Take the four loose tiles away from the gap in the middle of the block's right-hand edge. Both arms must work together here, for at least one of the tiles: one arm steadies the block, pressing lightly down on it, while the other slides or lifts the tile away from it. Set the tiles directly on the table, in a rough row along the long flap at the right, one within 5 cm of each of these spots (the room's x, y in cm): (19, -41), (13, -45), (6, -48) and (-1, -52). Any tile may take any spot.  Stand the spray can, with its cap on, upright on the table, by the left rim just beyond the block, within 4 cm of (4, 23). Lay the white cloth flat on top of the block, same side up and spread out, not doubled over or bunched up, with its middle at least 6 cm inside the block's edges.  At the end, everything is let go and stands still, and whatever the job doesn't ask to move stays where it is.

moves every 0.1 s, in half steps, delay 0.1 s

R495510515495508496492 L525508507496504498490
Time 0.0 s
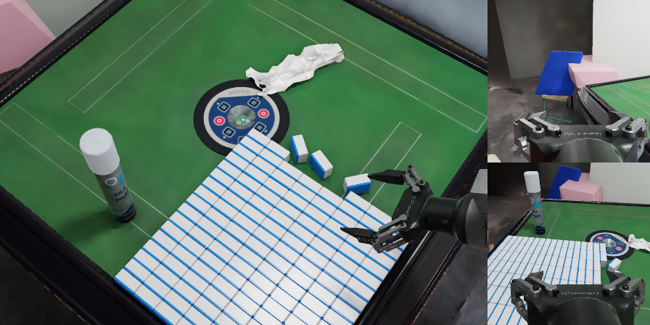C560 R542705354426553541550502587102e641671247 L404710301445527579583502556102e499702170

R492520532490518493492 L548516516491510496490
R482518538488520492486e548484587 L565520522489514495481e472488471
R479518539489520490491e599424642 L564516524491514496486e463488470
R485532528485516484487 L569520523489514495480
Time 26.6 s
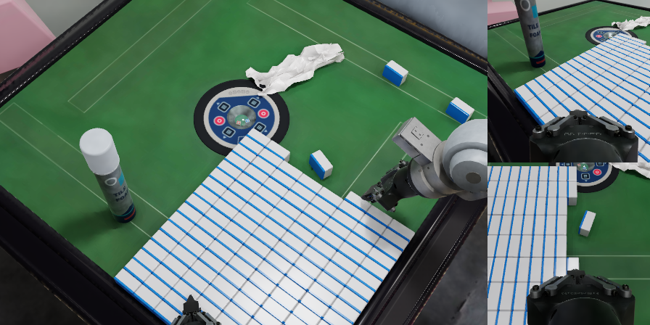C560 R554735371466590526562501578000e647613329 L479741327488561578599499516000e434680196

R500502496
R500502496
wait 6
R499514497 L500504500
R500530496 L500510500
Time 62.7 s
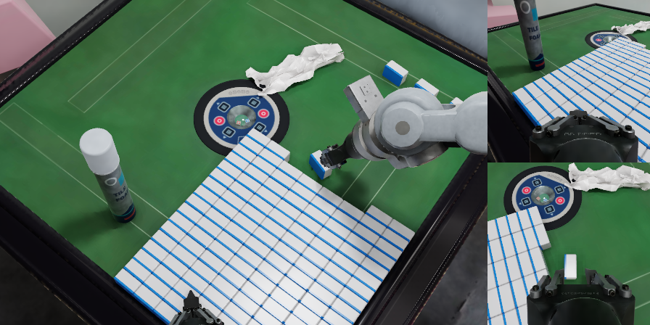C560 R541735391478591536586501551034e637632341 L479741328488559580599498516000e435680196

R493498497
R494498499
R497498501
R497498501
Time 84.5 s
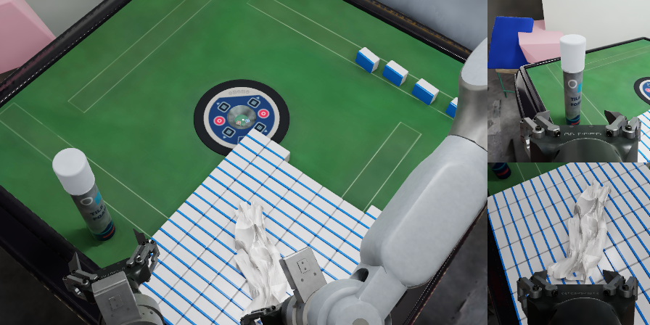C560 R511734322474590534589509545091e586640362 L448710339466553578591499541090e425668204

R499428502e500458509
R495428502e498454508
R494436504
R497462501
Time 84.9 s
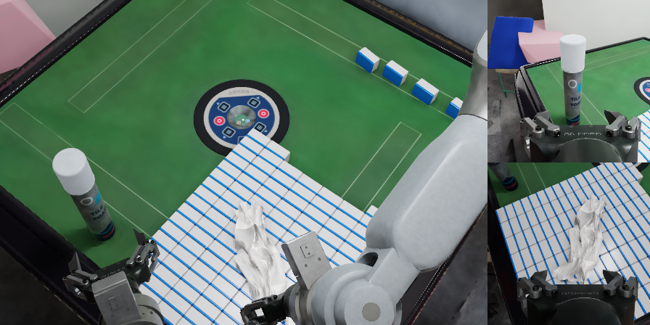C560 R511723322474591534589509545091e587634364 L448710339466553578591499541090e425668204

R497484501
hold
hold
hold
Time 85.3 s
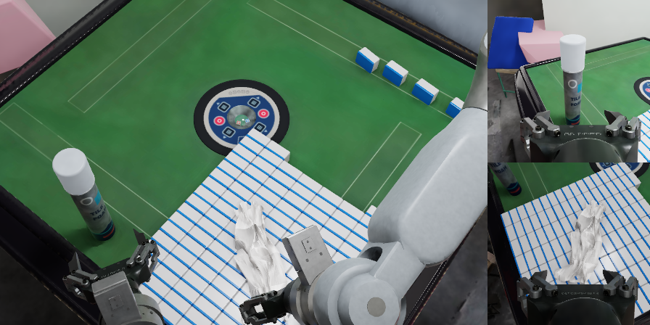C560 R511720322473590534589509545091e587632364 L448710339466553578591499541090e425668204

hold
hold
hold
hold
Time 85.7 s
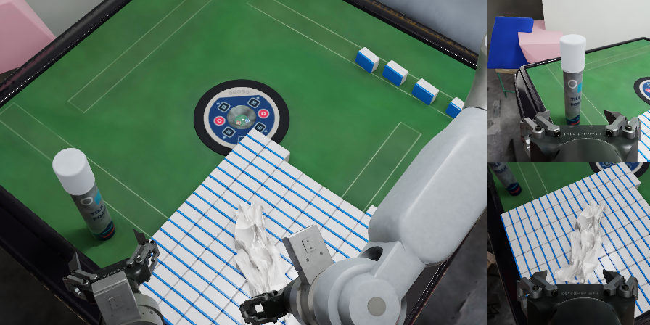C560 R511720322473590534589509545091e587632364 L448710339466553578591499541090e425668204

hold
hold
hold
hold
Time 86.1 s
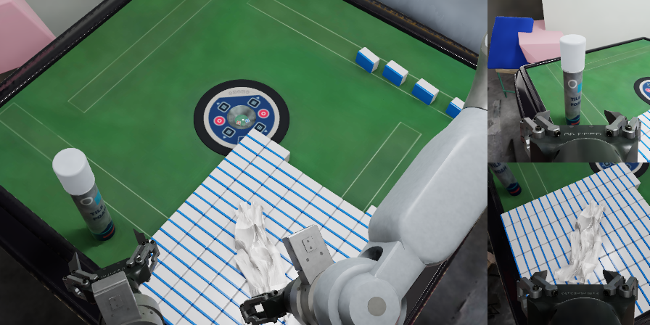C560 R511720322473590534589509545091e587632364 L448710339466553578591499541090e425668204

hold
hold
hold
hold
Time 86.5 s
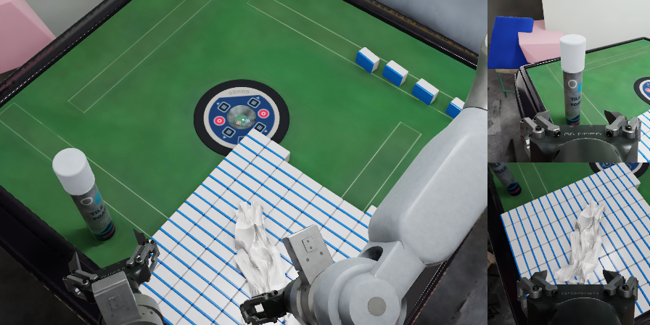C560 R511720322474590534589509545091e587632364 L448710339466553578591499541090e425668204

done
